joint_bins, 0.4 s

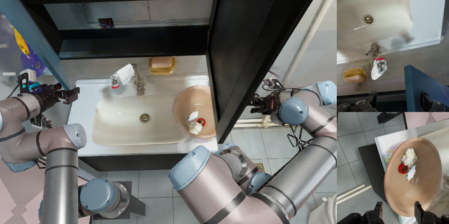R joints 35 -123 131 -85 -58 -38, 342 -315 228, 33 46 -82, 26 80 55, 54. L joints 103 -129 133 -143 -114 20, 358 410 391, 77 -25 -59, 31 95 1, 72. Camera -98 32 1008, 48 1 -88, -2 -100 -2

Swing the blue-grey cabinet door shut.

128 128 128 128 128 128 160 96 123 130 124 158 103 209
